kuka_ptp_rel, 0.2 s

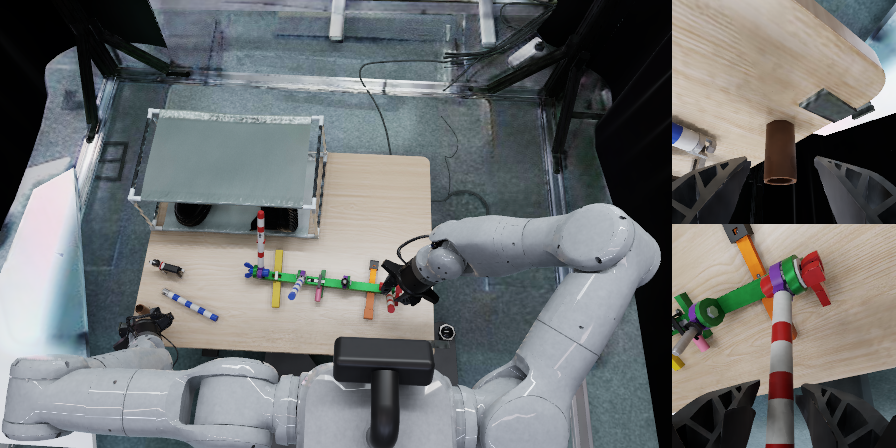R joints 25 -62 -62 -114 -160 11 -22, 274 -61 151, -16 37 -91, -49 -83 -25, 30. L joints -84 -2 159 -99 67 36 -19, 223 564 42, 57 42 -71, -58 81 2, 44. Camera -23 53 1304, 38 2 -92, 5 -100 0

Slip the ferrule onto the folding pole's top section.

R: GRIP(31.5)
L: PTP_REL {A1 -0.41, A2 1.58, A3 -0.42, A4 2.29, A5 -0.19, A6 -0.83, A7 1.01}
L: GRIP(44.5)
